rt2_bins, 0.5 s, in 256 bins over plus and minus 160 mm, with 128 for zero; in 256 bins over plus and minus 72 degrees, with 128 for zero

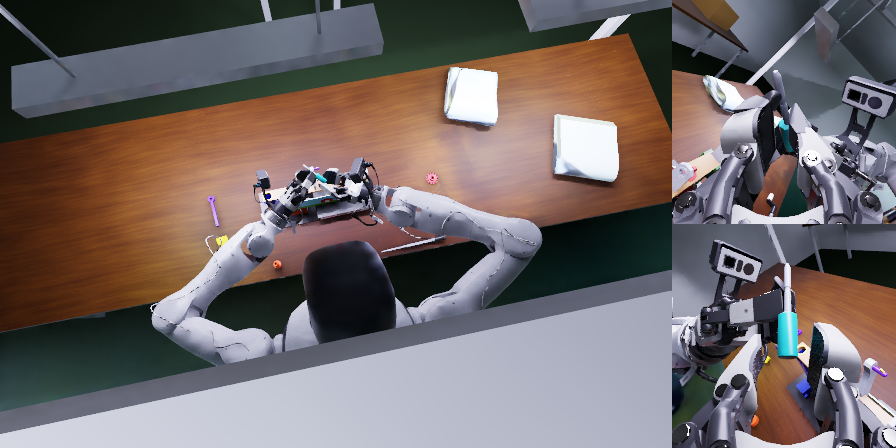R 450 -19 358, 50 87 2, 81 -46 -37, 36. L 468 16 371, 58 -76 28, -64 -21 74, 6. Camera 63 16 1425, 23 -4 -97, -20 -98 -1

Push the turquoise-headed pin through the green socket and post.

0 130 132 128 129 128 128 255 128 128 128 128 128 128 255
